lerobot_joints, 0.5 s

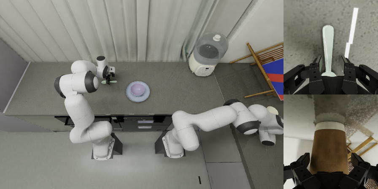R joints -77 55 -15 -82 114 123 2, 166 -1115 67, 76 -57 -31, 60 80 -2, 85. L joints 12 23 -13 -124 8 145 35, 565 291 27, -1 0 -100, -100 -7 1, 40. Camera -186 1 1137, 47 -3 -88, -3 -100 2
{"right_j1.pos": -77.0, "right_j2.pos": 55.0, "right_j3.pos": -15.1, "right_j4.pos": -81.7, "right_j5.pos": 114.4, "right_j6.pos": 122.8, "right_j7.pos": 2.1, "right_grip.pos": 100, "left_j1.pos": 12.0, "left_j2.pos": 22.5, "left_j3.pos": -12.5, "left_j4.pos": -123.7, "left_j5.pos": 7.7, "left_j6.pos": 145.1, "left_j7.pos": 34.9, "left_grip.pos": 47}

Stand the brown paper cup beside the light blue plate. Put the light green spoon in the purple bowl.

{"right_j1.pos": -76.8, "right_j2.pos": 56.8, "right_j3.pos": -15.2, "right_j4.pos": -79.1, "right_j5.pos": 114.1, "right_j6.pos": 123.5, "right_j7.pos": 4.4, "right_grip.pos": 92, "left_j1.pos": 12.0, "left_j2.pos": 24.2, "left_j3.pos": -12.6, "left_j4.pos": -122.2, "left_j5.pos": 8.7, "left_j6.pos": 145.4, "left_j7.pos": 34.3, "left_grip.pos": 0}
